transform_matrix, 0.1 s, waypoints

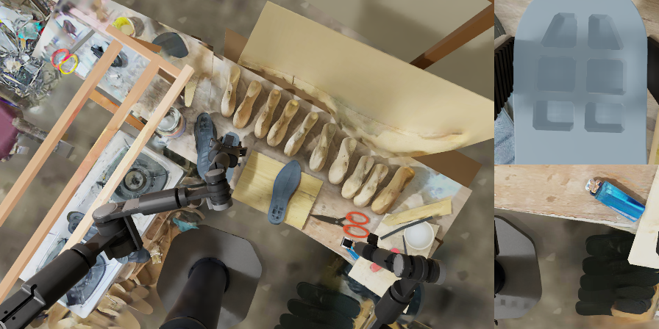R 449 -427 183, -5 0 -100, -5 -100 0, 75. L 647 82 108, 38 5 -93, 7 -100 -2, 59. Camera 535 -17 1364, 4 1 -100, 33 -94 0
right matrix: 0.997 -0.053 -0.052 0.449 -0.053 -0.999 0.000 -0.427 -0.052 0.003 -0.999 0.183; gripper: 0.075
left matrix: 0.924 0.074 0.376 0.647 0.061 -0.997 0.045 0.082 0.378 -0.019 -0.926 0.108; gripper: 0.059

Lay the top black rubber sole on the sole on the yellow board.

right matrix: 0.997 -0.052 -0.052 0.450 -0.052 -0.999 -0.001 -0.429 -0.052 0.004 -0.999 0.185
left matrix: 0.924 0.071 0.377 0.643 0.059 -0.997 0.045 0.078 0.379 -0.019 -0.925 0.107; gripper: 0.050
